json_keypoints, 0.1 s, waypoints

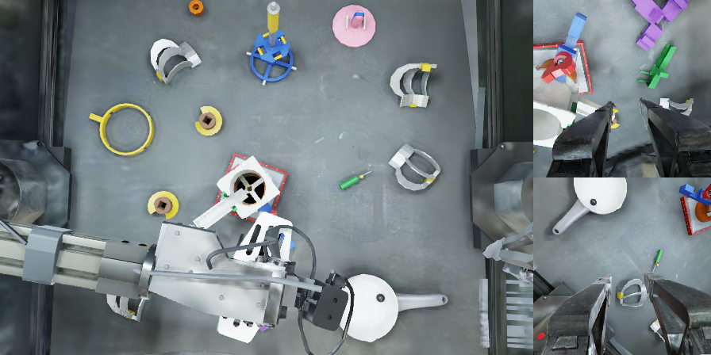R -78 -291 248, -18 42 -89, 58 78 25, 30. L -99 38 175, -7 12 -99, -93 34 11, 23. Camera -4 6 721, 6 0 -100, 0 -100 0
{"right": {"points": [-56.3, -341.5, 355.0, -92.6, -310.4, 242.1, -63.8, -271.8, 254.5]}, "left": {"points": [-90.4, 23.5, 293.3, -118.7, 45.4, 176.8, -78.5, 30.7, 172.2]}}

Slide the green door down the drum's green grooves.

{"right": {"points": [-56.3, -341.5, 355.0, -92.5, -310.3, 242.2, -63.9, -271.9, 254.5]}, "left": {"points": [-111.8, 38.5, 278.7, -145.6, 57.2, 162.9, -101.6, 58.4, 158.7]}}
